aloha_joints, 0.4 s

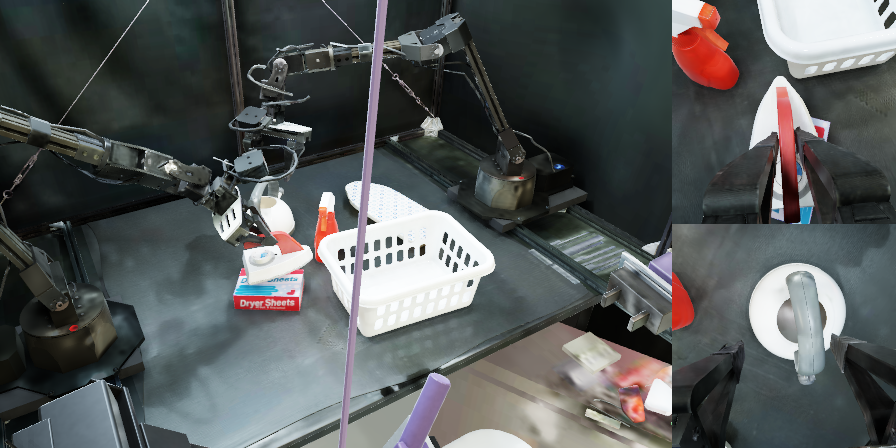R joints -28 29 -22 17 74 -65, 185 25 140, -17 25 -95, 82 58 0, 61. L joints 3 -20 54 -45 15 56, -20 120 132, -16 -71 -69, -97 24 -1, 10. Camera -778 414 699, 73 -41 -55, -49 -87 0
[0.050, -0.347, 0.947, -0.794, 0.256, 0.980, 0.17, -0.485, 0.506, -0.385, 0.290, 1.296, -1.138, 1.00]

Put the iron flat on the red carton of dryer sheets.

[0.050, -0.260, 0.986, -0.978, 0.217, 1.162, 0.00, -0.487, 0.598, -0.565, 0.248, 1.420, -1.164, 1.00]
